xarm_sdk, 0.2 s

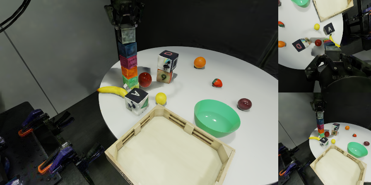R 582 -29 301, -1 2 -100, -91 42 1, 49. Camera 207 -422 474, 56 50 -66, 66 -75 -2
arm.set_servo_cartesian([582.3, -28.9, 300.9, 179.3, 0.7, -114.7])
arm.set_gripper_position(477)

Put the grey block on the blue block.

arm.set_servo_cartesian([582.9, -28.0, 305.7, 179.9, 0.2, -116.7])
arm.set_gripper_position(92)
